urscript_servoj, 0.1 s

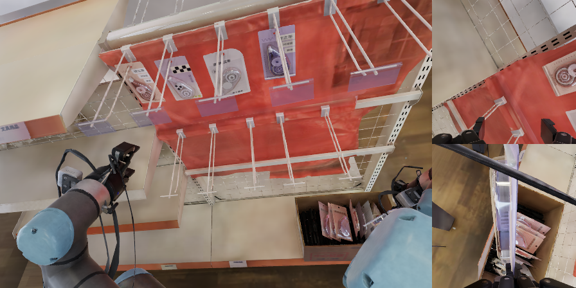R joints 46 -102 146 -129 -79 25, 319 -352 599, 6 21 -98, 93 34 13, 3. L joints 56 -147 134 -129 -63 100, 369 363 983, 84 -1 -54, 47 -50 73, 69. Camera -1 -4 1478, 59 21 -78, 1 -97 -26
servoj([0.8043, -1.7721, 2.5539, -2.2505, -1.3747, 0.4317]) # right
rq_move(247) # right
servoj([0.9843, -2.5686, 2.3378, -2.2447, -1.0915, 1.7472]) # left
rq_move(53) # left

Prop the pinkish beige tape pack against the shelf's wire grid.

servoj([0.8306, -2.0192, 2.5142, -1.9158, -1.4056, 0.6526]) # right
rq_move(254) # right
rq_move(51) # left
